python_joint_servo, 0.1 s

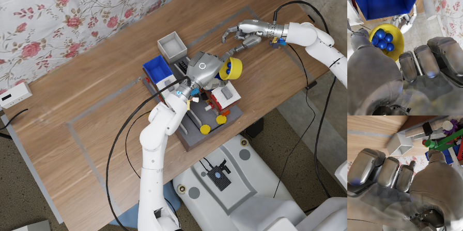R joints -44 -47 -12 -76 1 27 32, 590 -224 182, 4 74 -67, -100 5 0, 35, tips -63 -139 237, -59 -183 237, -29 -143 139, -8 -143 134, 11 -149 126. L joints 21 38 37 -103 25 -31 -20, 485 -90 330, 6 -57 -82, 64 -61 47, 75, tips -74 126 221, -77 218 222, -33 153 124, -12 156 120, 8 161 112. Camera 275 271 1205, 20 -14 -97, -58 -81 0
right.servo_j([-0.771, -0.826, -0.204, -1.324, 0.024, 0.474, 0.552])
right.gripper.move(0.035)
right.move_thumb(-0.063, -0.139, 0.237)
right.move_index(-0.059, -0.183, 0.237)
right.move_middle(-0.029, -0.143, 0.139)
right.move_ring(-0.008, -0.143, 0.134)
right.move_little(0.011, -0.149, 0.126)
left.servo_j([0.372, 0.669, 0.638, -1.793, 0.428, -0.549, -0.343])
left.gripper.move(0.075)
left.move_thumb(-0.074, 0.126, 0.221)
left.move_index(-0.077, 0.218, 0.222)
left.move_middle(-0.033, 0.153, 0.124)
left.move_ring(-0.012, 0.156, 0.120)
left.move_little(0.008, 0.161, 0.112)

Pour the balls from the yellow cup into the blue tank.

right.gripper.move(0.037)
right.move_index(-0.059, -0.182, 0.237)
left.servo_j([0.386, 0.659, 0.633, -1.746, 0.395, -0.577, -0.310])
left.gripper.move(0.033)
